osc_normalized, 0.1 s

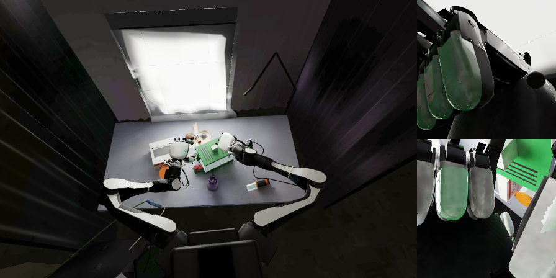R 449 -148 176, -10 12 -99, -74 -68 -1, 44, tips 47 106 71, 48 37 74, 23 73 8, 36 71 -7, 49 71 -22. L 443 70 214, 38 -78 -50, 85 8 52, 54, tips 25 -113 78, 26 -32 82, 18 -73 13, 35 -70 1, 50 -70 -13. Camera -133 8 1280, 51 -2 -86, -9 -100 -2

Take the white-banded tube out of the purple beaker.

[-0.019, 0.011, 0.004, -0.018, -0.005, 0.019, -0.07, 0.000, 0.000, 0.000, 0.000, 0.000, 0.000, 0.000, 0.000, 0.000, 0.000, 0.000, 0.000, 0.000, 0.000, 0.000, 0.005, -0.003, 0.005, 0.005, -0.016, 0.001, -0.27, 0.000, 0.000, 0.000, 0.000, 0.000, 0.000, 0.000, 0.000, 0.000, 0.000, 0.000, 0.000, 0.000, 0.000, 0.000]
